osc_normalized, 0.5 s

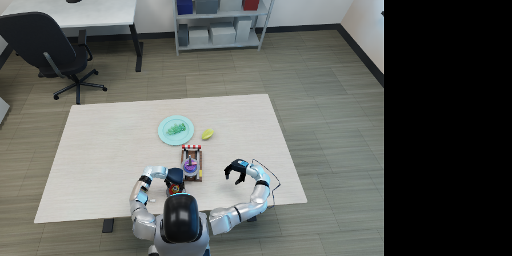R 228 -257 149, -64 51 -58, 63 77 -2, 38, tips -56 58 113, -53 104 120, -62 49 36. L 231 44 92, -18 10 -98, -36 -93 -3, 46, tips 4 53 125, 5 109 132, 42 42 54. Camera -154 -32 1215, 56 -3 -83, -7 -100 -1

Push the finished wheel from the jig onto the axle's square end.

[0.001, -0.002, -0.001, 0.000, 0.000, 0.000, 0.13, 0.000, 0.000, 0.000, 0.000, 0.000, 0.000, 0.000, 0.000, 0.000, 0.001, 0.005, -0.002, 0.001, 0.000, -0.003, -0.08, 0.000, 0.000, 0.000, 0.000, 0.000, 0.000, 0.000, 0.000, 0.000]
